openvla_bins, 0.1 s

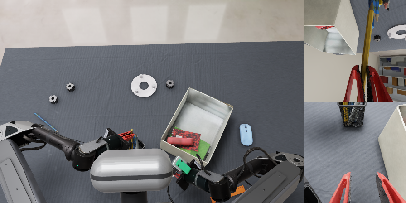R 101 272 1010, -50 -4 87, 62 -72 32, 30. L -87 128 985, 54 -20 82, -76 -53 38, 6. Camera 1208, 0 -43 -90

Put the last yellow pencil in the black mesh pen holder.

128 128 128 128 128 128 86 128 130 131 127 128 128 0
